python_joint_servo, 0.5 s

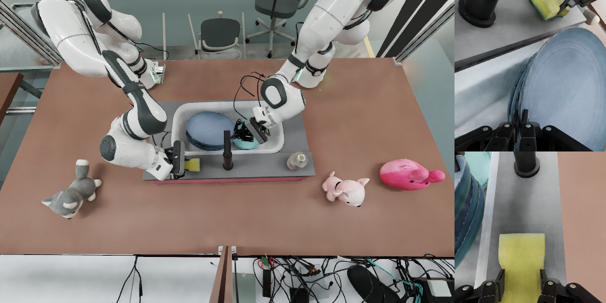R joints 10 33 16 -91 20 126 -80, 617 -168 179, -10 42 -90, 100 4 -9, 43. L joints -27 22 -18 -121 -98 159 81, 464 40 146, 15 -75 -65, -56 -61 57, 8. Camera 826 24 937, -34 -2 -94, 0 100 -2
right.servo_j([0.179, 0.584, 0.272, -1.594, 0.358, 2.204, -1.392])
right.gripper.move(0.043)
left.servo_j([-0.463, 0.389, -0.317, -2.112, -1.716, 2.778, 1.421])
left.gripper.move(0.008)

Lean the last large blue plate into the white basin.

right.servo_j([0.200, 0.593, 0.256, -1.579, 0.364, 2.204, -1.411])
right.gripper.move(0.005)
left.servo_j([-0.465, 0.381, -0.321, -2.125, -1.713, 2.770, 1.420])
left.gripper.move(0.000)
